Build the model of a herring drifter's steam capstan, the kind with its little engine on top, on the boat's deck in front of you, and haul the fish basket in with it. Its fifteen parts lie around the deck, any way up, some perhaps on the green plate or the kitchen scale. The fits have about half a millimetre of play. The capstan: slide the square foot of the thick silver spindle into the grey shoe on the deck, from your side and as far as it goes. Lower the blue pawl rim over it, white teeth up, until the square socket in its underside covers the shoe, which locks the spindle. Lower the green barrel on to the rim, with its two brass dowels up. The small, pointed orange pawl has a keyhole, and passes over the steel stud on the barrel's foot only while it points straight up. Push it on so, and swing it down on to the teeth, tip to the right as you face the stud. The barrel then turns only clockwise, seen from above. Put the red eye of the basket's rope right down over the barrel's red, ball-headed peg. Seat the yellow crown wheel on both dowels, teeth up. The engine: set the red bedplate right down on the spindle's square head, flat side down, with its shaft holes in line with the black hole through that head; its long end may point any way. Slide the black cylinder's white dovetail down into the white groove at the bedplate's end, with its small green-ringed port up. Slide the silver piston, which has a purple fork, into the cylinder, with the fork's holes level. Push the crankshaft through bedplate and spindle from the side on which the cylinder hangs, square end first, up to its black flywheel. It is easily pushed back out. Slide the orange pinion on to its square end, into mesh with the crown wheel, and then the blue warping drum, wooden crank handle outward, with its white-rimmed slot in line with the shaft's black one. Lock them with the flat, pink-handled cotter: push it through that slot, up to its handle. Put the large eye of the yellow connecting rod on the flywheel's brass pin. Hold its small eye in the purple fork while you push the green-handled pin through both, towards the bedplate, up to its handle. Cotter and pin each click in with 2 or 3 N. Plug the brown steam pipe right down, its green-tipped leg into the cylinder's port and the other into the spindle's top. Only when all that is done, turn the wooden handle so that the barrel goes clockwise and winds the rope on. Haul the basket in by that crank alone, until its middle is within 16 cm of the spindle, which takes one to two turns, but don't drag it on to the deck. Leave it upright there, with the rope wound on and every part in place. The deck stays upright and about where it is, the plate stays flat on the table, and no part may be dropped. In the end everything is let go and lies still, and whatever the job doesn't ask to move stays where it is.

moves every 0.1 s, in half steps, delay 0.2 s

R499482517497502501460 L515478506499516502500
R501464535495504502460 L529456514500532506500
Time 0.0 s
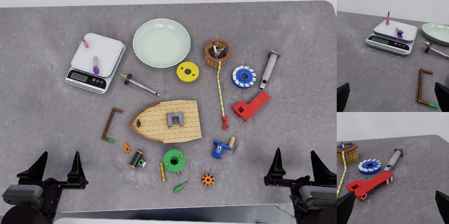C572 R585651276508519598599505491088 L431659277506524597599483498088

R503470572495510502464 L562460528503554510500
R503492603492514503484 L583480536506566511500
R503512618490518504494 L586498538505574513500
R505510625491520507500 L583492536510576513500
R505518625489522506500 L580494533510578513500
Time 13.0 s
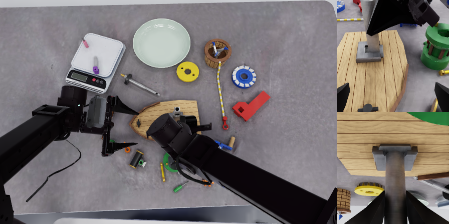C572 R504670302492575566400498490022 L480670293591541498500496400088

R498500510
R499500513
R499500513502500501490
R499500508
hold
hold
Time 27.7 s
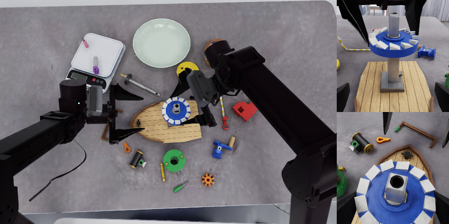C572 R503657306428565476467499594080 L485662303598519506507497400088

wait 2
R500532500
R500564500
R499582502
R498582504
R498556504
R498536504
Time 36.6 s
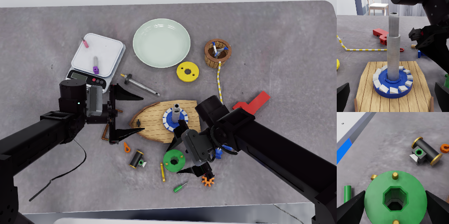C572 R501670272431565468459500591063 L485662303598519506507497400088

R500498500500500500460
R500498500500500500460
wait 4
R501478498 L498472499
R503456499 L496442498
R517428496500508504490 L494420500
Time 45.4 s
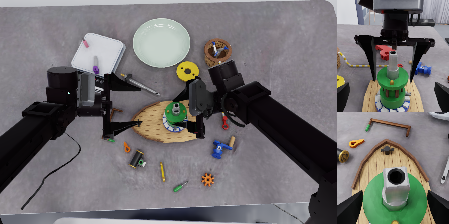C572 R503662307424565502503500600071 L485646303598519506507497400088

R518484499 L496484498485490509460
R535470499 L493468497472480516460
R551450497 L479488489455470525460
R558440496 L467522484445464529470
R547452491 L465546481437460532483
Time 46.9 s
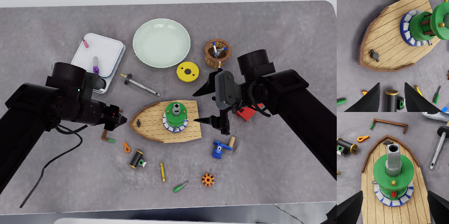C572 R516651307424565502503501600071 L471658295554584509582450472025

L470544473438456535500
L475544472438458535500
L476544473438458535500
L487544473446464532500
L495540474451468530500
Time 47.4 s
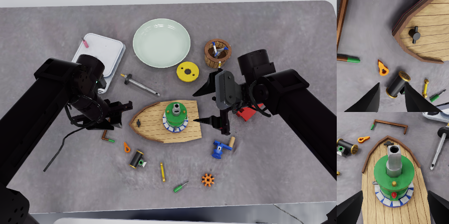C572 R516651307424564502503500600071 L466667291531593480594473520025

L507534479460474525500
L511528483466478520500
L505516487479488513500
L499506487488494508500
L496500490492498503500
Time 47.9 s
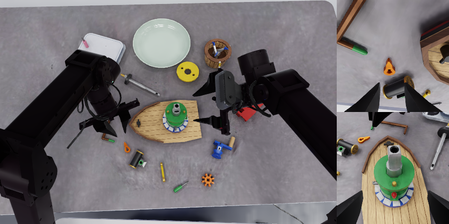C572 R516651307424564502503500600071 L467675289521588458590499544025

L495500491494500504500
L495502491495500502500
L496502490495500502500
L497502492
L498502495
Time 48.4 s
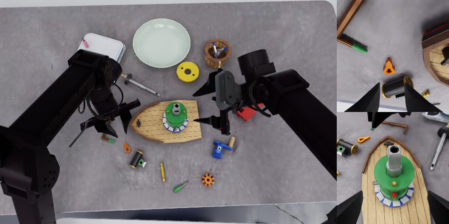C572 R516651307424564502503500600071 L467675288521588457589501545025

L497502497
hold
hold
hold
hold
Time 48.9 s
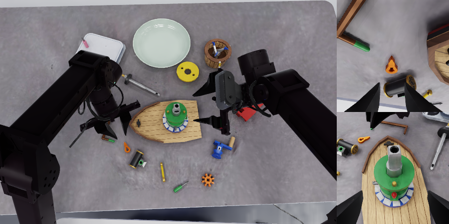C572 R516651307424564502503500600071 L467675287520587455589503545025

L502514494
L505530487
L508542486
L512544487
L512536492
L511528494
L509512499
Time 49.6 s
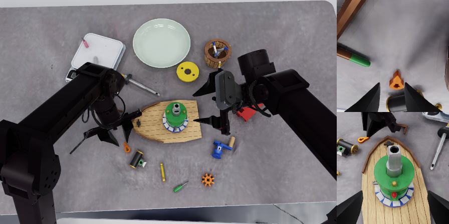C572 R516651307424564502503500600071 L467684283519587454589504545025

L507502503
L505500504
L505500504
L505500504
L505500504
L505500504
hold
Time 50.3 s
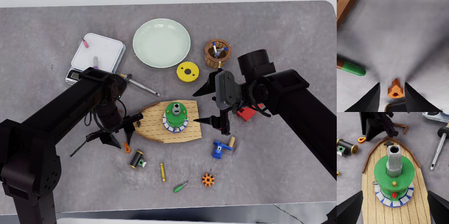C572 R516651307424564502503500600071 L468686282520587455589504545025

hold
hold
L500500500500500500474
L500500500500500500474
L496500498499500502488
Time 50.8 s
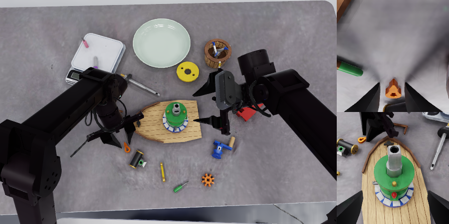C572 R516651307424564502503500600071 L469686283520587455589502545019

L496500498499500502492
L496500498499500502492
L496500498497500501492
hold
hold
hold
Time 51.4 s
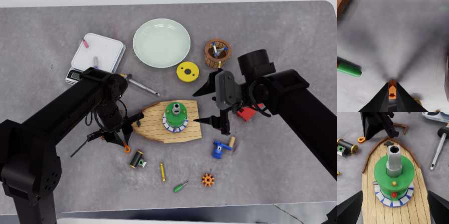C572 R516651307424564502503500600071 L469686283520587456589503545008

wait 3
R513484505500504500500 L503480499504502500492
R525468512500510500500 L503458499510502502492
R550472525500516500500 L517444501528506505492
R570488535500520500500 L530444500541510510492
R571504533498518499500 L549458501557512513492
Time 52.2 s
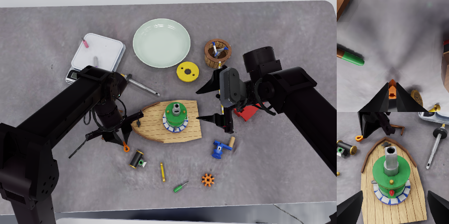C572 R518648308424564504505500600071 L468683283520588457589502545008

R563510530498516499500 L559472505566512514492
R535522521497510501500 L563480511572512514492
R513534516500508500500 L562482517575512513492
R501526509 L561482519575512511492
R500512506 L561480521575512511492
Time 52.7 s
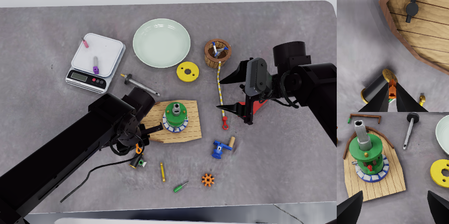C572 R533647315425564514519500598071 L479675281507600495594495532008

R500504504 L563478521576510510492
R501506503 L563476521576510510492
R499506502 L564474522575510507492
R499506502 L566472523573510506492
R501506503 L562478528564508507492
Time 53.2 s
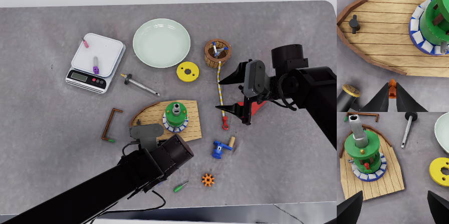C572 R533650316425564516520500598071 L494673283499585553599493512008

R502504501 L557484530556508506492
L538492539546506504492
L523500544540506501492
L512496533526502500492
L508488518514500497492
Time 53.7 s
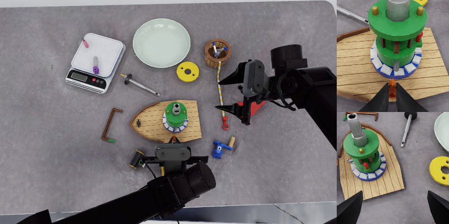C572 R533650316425564516521500598071 L505673290500556583600498501008

L505484509506500496492
L504488506504498495492
L503488503504498495493
L503488503504498495492
L503490503
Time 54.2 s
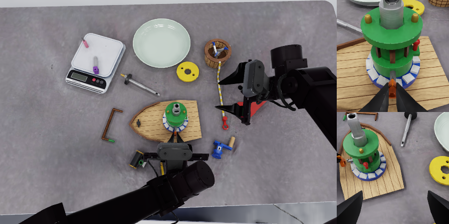C572 R533650316425564516521500598071 L506673293501550586600499499008

L502492501
L502496501
hold
hold
hold
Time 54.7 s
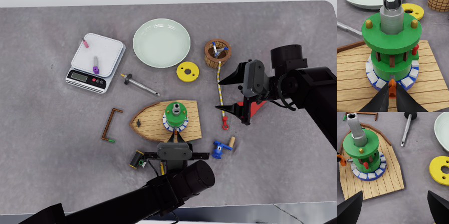C572 R533650316425564516521500598071 L506672293501549587600498500008

hold
L499500502
L497500501
L498500506
L497500507
L498500510
L500502511
L500502511
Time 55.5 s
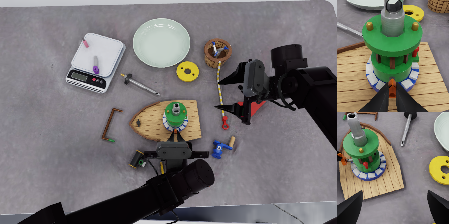C572 R533650316425564516521500598071 L506672294501548587600497501008

L500504511
L501502509
L500502504
hold
hold
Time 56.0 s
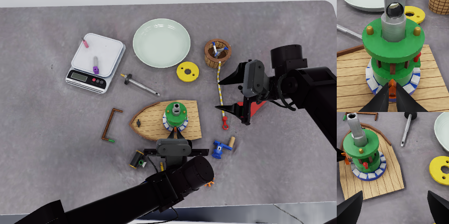C572 R533650316425564516521500598071 L506672295501549587600497500008

L499502502500502500493
L499502502500504500493
L498502504
L500502506
L501500509
L501500509
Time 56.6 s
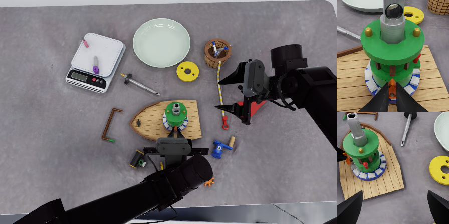C572 R533650316425564516521500598071 L506672296502548588600497499008

L501502507
hold
hold
hold
L503502499499502517492
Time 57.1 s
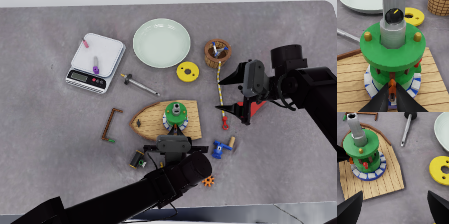C572 R533650316425564516521500598071 L506672298502549587600497499008

L504502500501504535492
L503502499502502548492
L501502498503500551492
L498504499501498550492
L498504499501498550492
L498504499501498550492
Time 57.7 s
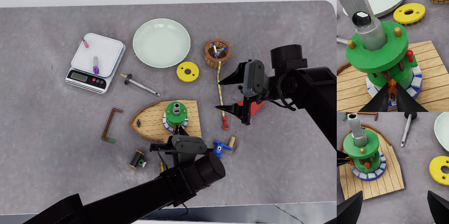C572 R533650316425564516521500598071 L507672298492547588597522497008

L498504499501500550492
L498504499501500550492
L498504499501498550492
L496502498502498533492
L494502498501500513492
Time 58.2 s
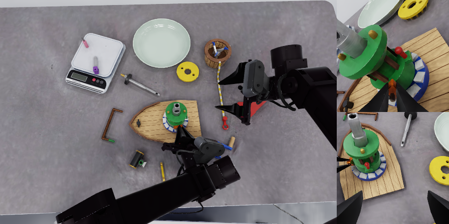C572 R533650316425564516521500598071 L508673298473538588579561498008

L494500500
L494500500
L496500500
L496500500
L496500500
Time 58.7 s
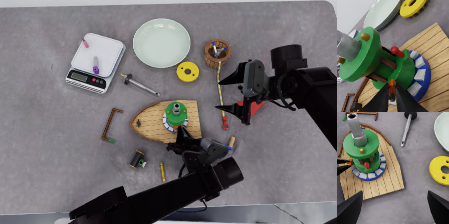C572 R533650316425564516521500598071 L508673298470535589573569498008

L496500498
hold
hold
hold
hold
L500500500500500500514
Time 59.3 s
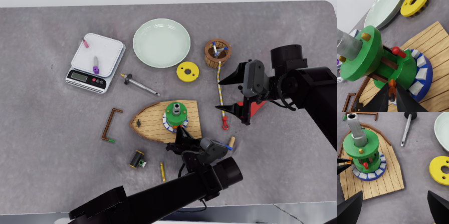C572 R533650316425564516521500598071 L507673298469535588572569498008

L500500500500500500505
hold
hold
hold
hold
hold
